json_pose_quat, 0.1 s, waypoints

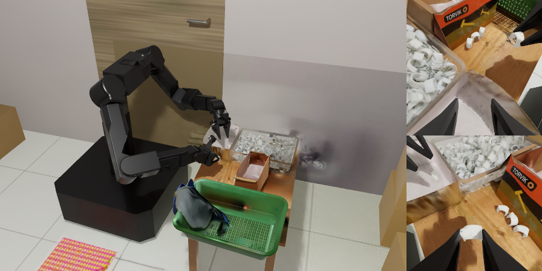R 465 -50 102, 44 71 -55, 85 -53 0, 27. L 453 112 122, 44 -57 -69, -76 -65 5, 41. Camera 911 -1466 1249, -28 78 -56, 94 34 0
{"right": {"position": [0.465, -0.050, 0.102], "rotation": [0.229, -0.769, -0.430, -0.414], "gripper": 0.027}, "left": {"position": [0.453, 0.112, 0.122], "rotation": [0.187, 0.839, -0.377, 0.344], "gripper": 0.041}}

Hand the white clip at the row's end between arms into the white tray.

{"right": {"position": [0.468, -0.047, 0.109], "rotation": [0.280, -0.706, -0.534, -0.372], "gripper": 0.022}, "left": {"position": [0.463, 0.075, 0.118], "rotation": [0.245, 0.766, -0.489, 0.340], "gripper": 0.040}}
